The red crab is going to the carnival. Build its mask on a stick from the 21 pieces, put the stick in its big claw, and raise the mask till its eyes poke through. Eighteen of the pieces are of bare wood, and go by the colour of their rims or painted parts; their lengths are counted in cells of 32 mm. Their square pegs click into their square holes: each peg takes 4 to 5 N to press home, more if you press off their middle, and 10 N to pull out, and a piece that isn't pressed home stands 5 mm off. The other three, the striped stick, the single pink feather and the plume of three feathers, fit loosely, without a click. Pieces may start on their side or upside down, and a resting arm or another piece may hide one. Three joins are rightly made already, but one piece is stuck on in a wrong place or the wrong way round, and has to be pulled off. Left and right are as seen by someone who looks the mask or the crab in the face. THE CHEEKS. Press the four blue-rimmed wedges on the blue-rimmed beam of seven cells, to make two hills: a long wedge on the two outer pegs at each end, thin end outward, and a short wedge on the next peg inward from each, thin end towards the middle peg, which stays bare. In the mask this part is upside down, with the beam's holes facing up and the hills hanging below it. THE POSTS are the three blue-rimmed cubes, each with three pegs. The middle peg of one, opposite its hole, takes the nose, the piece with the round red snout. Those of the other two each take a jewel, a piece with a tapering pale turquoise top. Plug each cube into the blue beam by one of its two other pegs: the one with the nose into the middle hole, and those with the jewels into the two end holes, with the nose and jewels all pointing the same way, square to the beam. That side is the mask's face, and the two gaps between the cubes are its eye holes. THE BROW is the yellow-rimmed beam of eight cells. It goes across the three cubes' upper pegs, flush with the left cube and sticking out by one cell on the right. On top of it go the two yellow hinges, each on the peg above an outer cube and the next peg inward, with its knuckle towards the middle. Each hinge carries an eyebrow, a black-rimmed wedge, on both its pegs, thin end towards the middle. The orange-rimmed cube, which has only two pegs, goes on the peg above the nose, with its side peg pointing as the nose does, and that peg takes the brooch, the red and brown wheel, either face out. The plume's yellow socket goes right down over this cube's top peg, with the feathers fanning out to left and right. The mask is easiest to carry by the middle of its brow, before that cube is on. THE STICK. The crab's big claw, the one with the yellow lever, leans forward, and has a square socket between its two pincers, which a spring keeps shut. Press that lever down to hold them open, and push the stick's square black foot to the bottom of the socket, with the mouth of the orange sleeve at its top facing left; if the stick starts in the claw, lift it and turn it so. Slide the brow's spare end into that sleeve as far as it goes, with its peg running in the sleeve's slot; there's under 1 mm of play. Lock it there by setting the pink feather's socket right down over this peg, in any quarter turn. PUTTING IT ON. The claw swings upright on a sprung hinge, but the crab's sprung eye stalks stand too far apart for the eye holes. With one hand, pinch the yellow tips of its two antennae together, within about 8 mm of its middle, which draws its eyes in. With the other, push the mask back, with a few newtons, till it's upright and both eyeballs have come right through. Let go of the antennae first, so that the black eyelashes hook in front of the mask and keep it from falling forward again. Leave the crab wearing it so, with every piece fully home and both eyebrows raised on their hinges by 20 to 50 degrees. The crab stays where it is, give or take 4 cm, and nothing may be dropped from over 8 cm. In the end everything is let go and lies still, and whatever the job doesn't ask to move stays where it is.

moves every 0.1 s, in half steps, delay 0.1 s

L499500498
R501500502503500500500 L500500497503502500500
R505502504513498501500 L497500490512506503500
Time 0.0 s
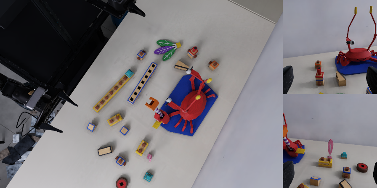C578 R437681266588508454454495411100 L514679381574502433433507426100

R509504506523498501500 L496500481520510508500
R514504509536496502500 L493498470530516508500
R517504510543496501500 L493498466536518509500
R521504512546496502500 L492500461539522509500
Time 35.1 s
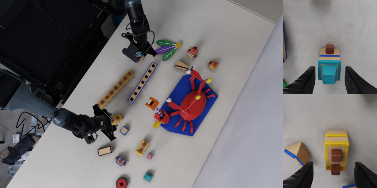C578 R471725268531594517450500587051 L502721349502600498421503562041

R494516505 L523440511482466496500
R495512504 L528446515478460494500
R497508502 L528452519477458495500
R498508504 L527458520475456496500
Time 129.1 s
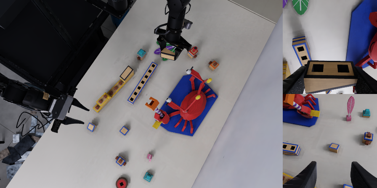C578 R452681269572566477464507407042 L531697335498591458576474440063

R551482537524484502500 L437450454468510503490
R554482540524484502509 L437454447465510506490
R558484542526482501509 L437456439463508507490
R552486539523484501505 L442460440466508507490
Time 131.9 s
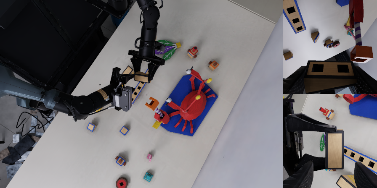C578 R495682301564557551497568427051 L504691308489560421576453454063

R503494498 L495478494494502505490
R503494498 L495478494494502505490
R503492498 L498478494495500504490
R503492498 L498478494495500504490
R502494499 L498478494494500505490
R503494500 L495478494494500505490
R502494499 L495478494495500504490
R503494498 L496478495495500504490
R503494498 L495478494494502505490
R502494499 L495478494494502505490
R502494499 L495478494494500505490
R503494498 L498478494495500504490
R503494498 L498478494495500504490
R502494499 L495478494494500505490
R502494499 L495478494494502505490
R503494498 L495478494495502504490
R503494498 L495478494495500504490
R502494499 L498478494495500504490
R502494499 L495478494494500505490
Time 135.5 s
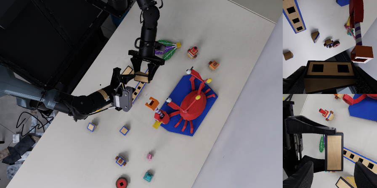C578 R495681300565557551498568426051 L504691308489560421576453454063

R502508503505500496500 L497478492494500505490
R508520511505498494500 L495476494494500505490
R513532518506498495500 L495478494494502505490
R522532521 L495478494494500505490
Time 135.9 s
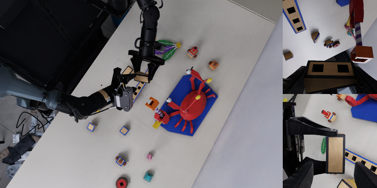C578 R497683302566553553500570428051 L504691308489560421576453454063

R525528521 L495478494494500505490
R519518516 L498478494495500504490
R517512513 L495478494495502504490
R518508512 L495478494494502505490
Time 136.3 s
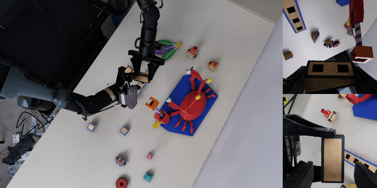C578 R500687305566553553500571429051 L504691308489560421576453454063

R518508512 L495476494494502505490
R515508511 L497476492495500504490
R514508509 L498476494495500504490
R511508509 L498476494494500505490
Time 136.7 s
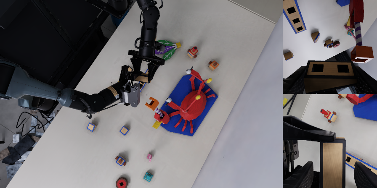C578 R502689307566553553500571429051 L504691308489560421576453454063

R511506509 L495476494494500505490
R509504506 L497476492492500503490
R508502504 L497476492494500505490
R505500504 L495476494494500505490
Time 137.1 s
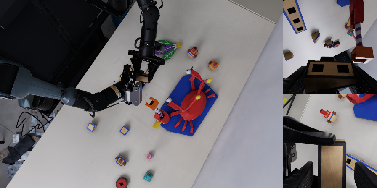C578 R504691308566553553500571429051 L504691308489560421576453454063

L495476494494502505490
R501496502499500498460 L495478494494500505490
R501496502499500498460 L495476494494500505490
R500496500499500498464 L497478492495500504490
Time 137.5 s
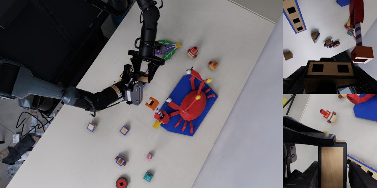C578 R504691308566553553500571429034 L504691308489560421576454454063

R499498498499500498470 L495474494494502505490
R500498497499500498470 L495474494494502505490
R499498498499500498470 L495474494492502503490
L497474492492500503490
L497474492494500502490
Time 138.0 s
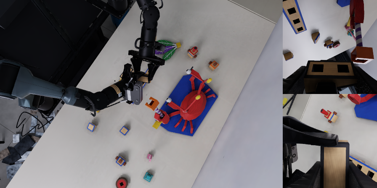C578 R504691309566553553501571429031 L504691308489560421576454454063

L497476492494500505490
L495474494494500505490
L494474495494502505490
L495476494494502505490
L495476494494502505490
L495474494494500505490
L497474492494500505490
L497474492494500505490
L495474494494500505490
L497474492494500505490
L497476492495500504490
L497474492495500504516
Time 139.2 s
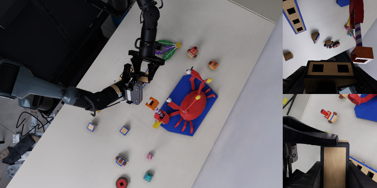C578 R504691309566553553501570429031 L504691308490560421576453454063

L497474492494500505516
L495474494494502505513
L495474494492502503500
L497474492492500503500
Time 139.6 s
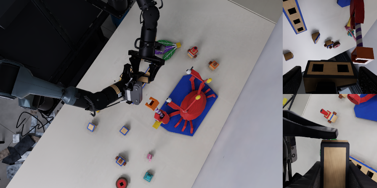C578 R504691309566553553501570429031 L504691308489561421576454454077

L497474492492500503500
L498474494492500503500
L496472498494502505500
L497470502495502504500
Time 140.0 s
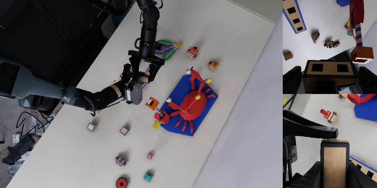C578 R504691309566553553501570429031 L504691308489560421576454455078

L499460516495500504500
L498448528492502503500
L500438544494502505500
L499434553494502505500
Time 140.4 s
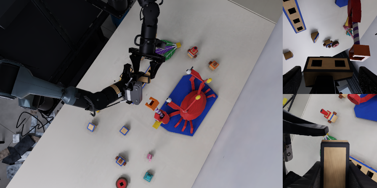C578 R504691309566553553501570429031 L505687312490560420576452455078

L497442547496502505500
L495450538496502505500
L494462522496504505500
L492470513495504504500
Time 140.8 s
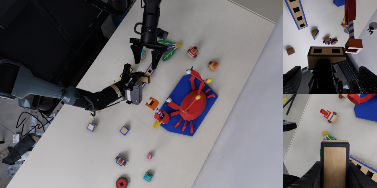C578 R504691309566553553501570429031 L506682318490560420576453455078

L492476506495502504500
L492476503495502504500
L491476501495502504500
L493476500495502504500
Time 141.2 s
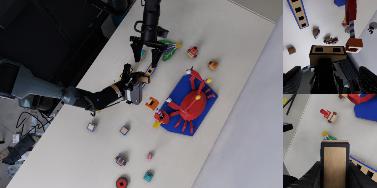C578 R504691309566553553501570429031 L506682319490560421576453455078

L493476500495502504500
L493476500495502504500
L493476500495502504500
L493476500495502504500
L493474500495502504500
L496476501494502502500
L497482500
L499484498
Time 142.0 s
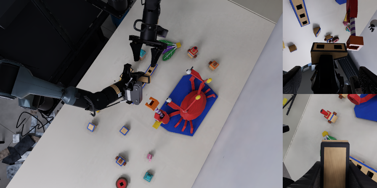C578 R504691309566553553501570429031 L505681319488559420576454454078

L499486498
L499486498
L499486498
L499486498
L498486497
L498486497
L499488498
L499488498
L499488498
L499490498
L500490497
L500490497
L499490498
L498490497
L498490497
L498490497
L499490498
R498502501 L500492500
R497502502497498500490 L501492502498502497500
R487506509491490501490 L504496512501504487500
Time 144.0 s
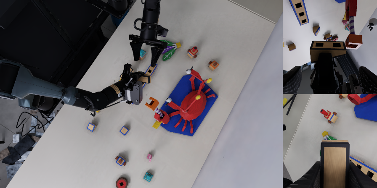C578 R504691309566553553501570429031 L505680320488558420576453455078

R478510514486484501490 L508500524502508476500
R465514520480474502490 L512508538505510467500
R457518526475468503490 L515516546510512459500
R451522525474464504490 L519518550511514453500
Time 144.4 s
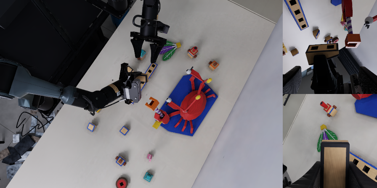C578 R500693310560559555509563423031 L506680324492561421566444450078

R449522522471464504490 L520518552511514453500
R447522516471464504490 L525516551509514451500
R448524510469466505490 L525516551512514452500
R447524506469466505490 L525514551512514452500
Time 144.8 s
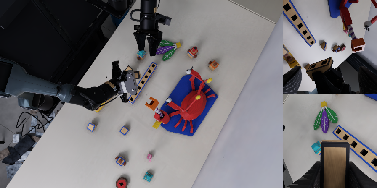C578 R492695312549567556522552417031 L508682332500565424548434443078

R448526500467466506490 L525514551512514452500
R448524493467468506490 L525514551515516452500
R449524487467468506490 L525514551515516452500
R450524482466470507490 L525514551515514452500
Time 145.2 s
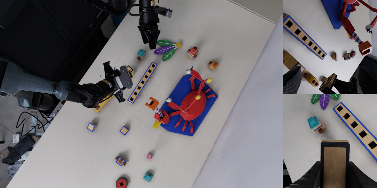C578 R483699311535580550539536415031 L511684341511569429522428434078

R452524478466470507490 L525514551515514452500
R453524472464472508490 L526512550516514454500
R455522468464472508490 L526510550518516453500
R456520463464472508490 L526508550519516454500
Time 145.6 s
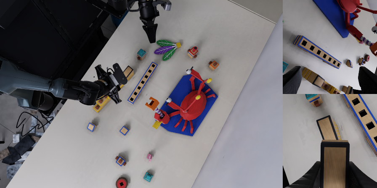C578 R475702307524588540551523417031 L514685348521571433501431428078

R458518459464474508490 L523508550519516454500
R457518454463474510490 L523510550521516453500
R457518450464474511490 L523508550521516453500
R453522448463476514490 L525508549522516455500
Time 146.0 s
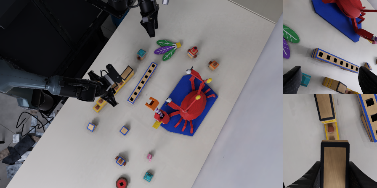C578 R468704300515596524563510423031 L516687356531571437478441422078

R450526447464478516490 L524506547523516456500
R453532455468482518490 L523506545523516456500
R457536464473484517490 L521504546523516456500
R472536481484490512490 L521504546525516455500
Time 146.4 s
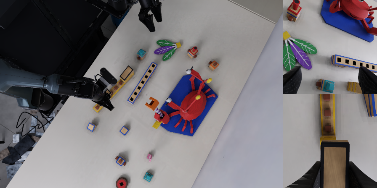C578 R461708291505600505572500431031 L519688365542570443456461419078

R481538494490494507490 L520502545524514458500
R491530501496496505490 L517500530518510470500
R496526505 L516500526516508474500
R501524504 L514500522514508475500
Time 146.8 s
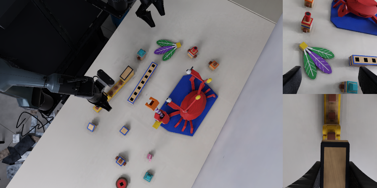C578 R458710290501600502574500433031 L521689370550569447446477419078

R499526506 L515500524514508475500
R499524506 L514500519512506479500
R498522504 L512498516510506480500
R500518503 L512498516510504480500
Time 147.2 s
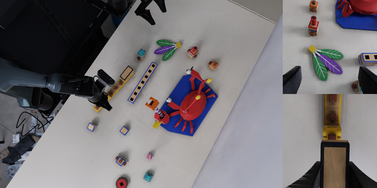C578 R458712291501600502574500433031 L522689374555567449440489421078

R500518503 L511498519510506480500
R500518503 L509496513508504484500
R500518503 L507496507506504488500
R500516503 L508496504501502492500
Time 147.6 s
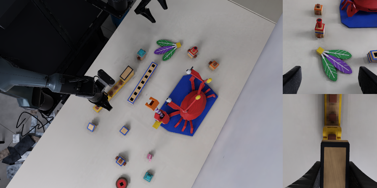C578 R458712291501600502574500433031 L523689377559565452437499422078

R497516502 L506496501501500494500
R498512501 L504498499
R498510501 L504498499
R498510501 L505496496
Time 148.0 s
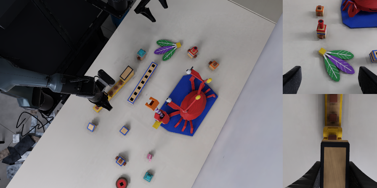C578 R458713291501600502574501433031 L523689377560564452437501422078

R498510501 L505496496
R498510501 L503496498
R498510501 L503496498
R498510501 L505496496
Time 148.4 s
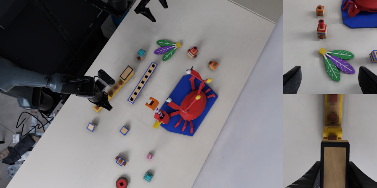C578 R458713291501600502574501433031 L523689377560564452437501422078

R500508500 L505496496
R500504500 L505496496
L505496496
L503496498
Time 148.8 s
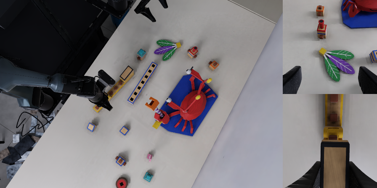C578 R458714291500600502574501433031 L523689377560564452437501422078

L505496496
R500506500498502501490 L505496496
R500510497 L505496496
R500516497 L503496498
R500518500 L505496496
R500514500 L505496496
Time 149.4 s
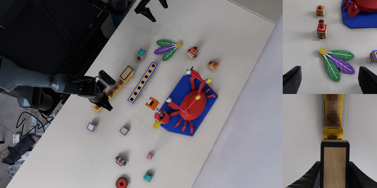C578 R458715291500600501574501433031 L523689377560564452437501422078

R501514502 L505496496
R501514504 L505496496
R502514506 L505496496
R502512506 L503498498
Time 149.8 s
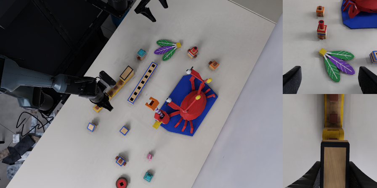C578 R458718291500600501574501433031 L523688377560564452437501422078

R501510504
R501506504
R500504503
hold
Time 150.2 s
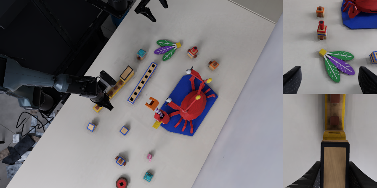C578 R458719292500600501574501433031 L523688377560564452437501422078

hold
hold
hold
hold
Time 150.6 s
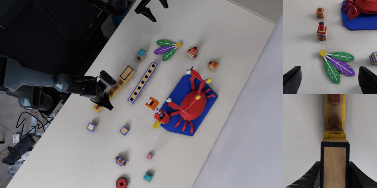C578 R458719292500600501574501433031 L523688377561563452437501422078

R500502500502502499490
R501506502
R501506502
R501506502
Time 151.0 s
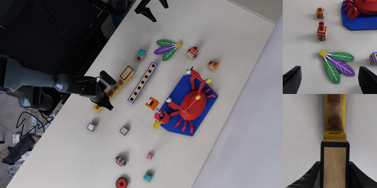C578 R458720292500600501574500433031 L523688377561563452437501422078

R500504503
hold
hold
hold
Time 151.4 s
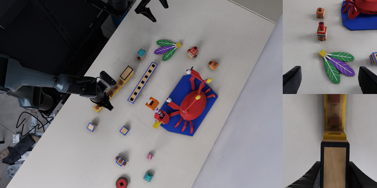C578 R458721292500600501574500432031 L523688377561563452437501422078

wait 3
R501502502
R501504502
R500508500
R500508500
R500508500
R500508500
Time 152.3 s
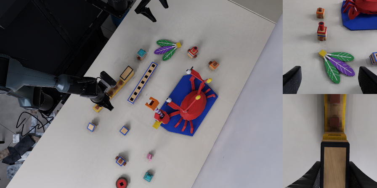C578 R458722292501600501573500432031 L523688377561563452437501422078

R500506500
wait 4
R496508501500500503490
R492514499
R487520499501500504490
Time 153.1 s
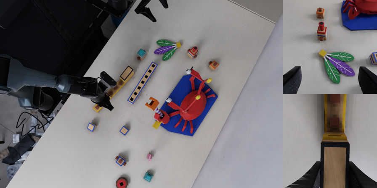C578 R458722292501600501573500432031 L523688377561563452437501422078

R484524499500500507490
R482526498499500508490
R478528501500500510490
R480522500497500507490
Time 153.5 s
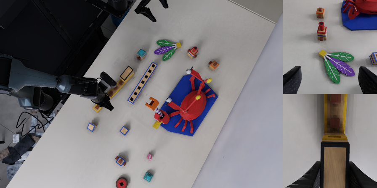C578 R458724292501600501574500432031 L523688377561563452437501422078

R480522500
R482522498501500504490
R484520499504500505490
R484520499503500508490
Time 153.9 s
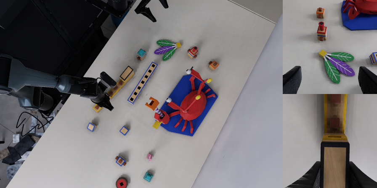C578 R458724292501600501574500432031 L523688377561563452437501422078

R483520500505500511490
R483520500501500512490
R480522500498500514490
R481522501497500512490
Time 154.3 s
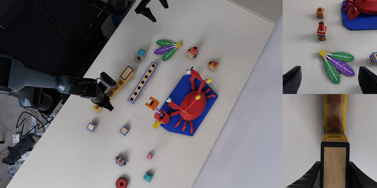C578 R458724292501600502574501432031 L523688377561563452437501422078

R480520500494500509490
R487514499497500507490
R493508500501500504490
R497504500501500502490
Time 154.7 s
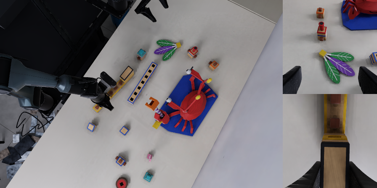C578 R458724292501600501574500432031 L523688377561563452437501422078

R502500499
hold
hold
hold
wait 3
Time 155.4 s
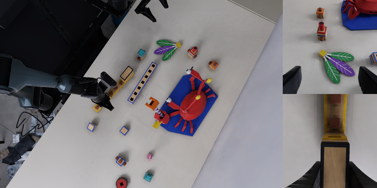C578 R458724292500600501574501432031 L523688377561563452437501422078

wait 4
R500500500
R500500500500500500514
R498500501500500500512
R498500501500500500510
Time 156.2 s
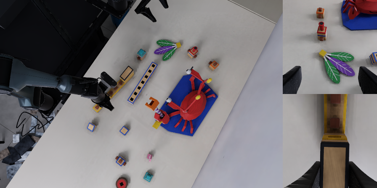C578 R458724292499600501573502432041 L523688377561563452437501422078

R502496499
R502494499
R502494499
R502490499
R502486499
R502470499
R502454499
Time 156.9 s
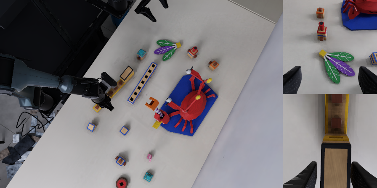C578 R458724292498600502573502432042 L523688377561563452437501422078

R514436502499496496500
R523424508499494496500
R547438518499490498500
R563454526498486501500
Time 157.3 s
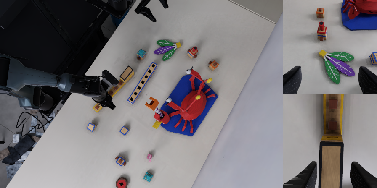C578 R462716294499600502574502433042 L523688377561563452437501422078

R561470527497484502500
R561484527497484502509
R564490528497484502509
R566492527497486502505
